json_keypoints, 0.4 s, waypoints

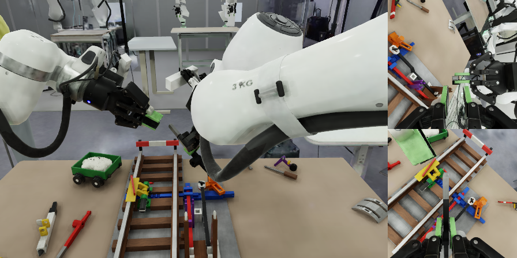R 459 -23 240, 44 38 -81, 73 -68 8, 8. L 497 63 290, -9 -88 -46, -43 -38 81, 22. Camera -108 -34 557, 90 1 -43, 1 -100 -1
{"right": {"points": [406.0, -67.9, 337.2, 448.9, -12.9, 238.5, 469.5, -32.3, 240.7]}, "left": {"points": [508.0, 168.8, 345.7, 487.8, 55.0, 307.2, 506.1, 71.2, 272.7]}}

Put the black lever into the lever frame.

{"right": {"points": [405.9, -68.0, 337.2, 451.8, -15.8, 238.9, 466.4, -29.4, 240.5]}, "left": {"points": [505.5, 123.5, 323.2, 485.9, 9.8, 284.1, 504.4, 26.3, 249.8]}}
